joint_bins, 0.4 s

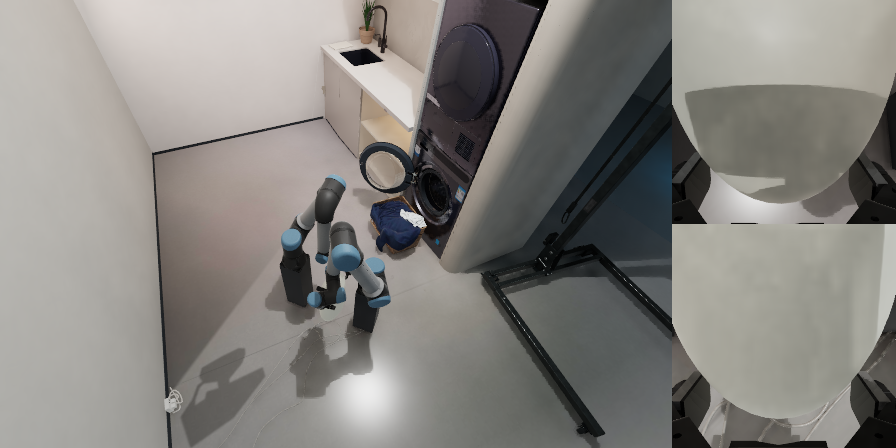R joints -63 -65 149 -161 -111 121, -167 -30 369, 41 -1 -91, -2 -100 0, 78. L joints 94 -60 152 -179 -114 96, 53 -34 367, -41 2 -91, 3 100 1, 78. Camera -968 -424 2073, 62 25 -74, 38 -93 0

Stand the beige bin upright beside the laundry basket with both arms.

114 129 134 115 127 114 235 141 125 124 142 129 144 234
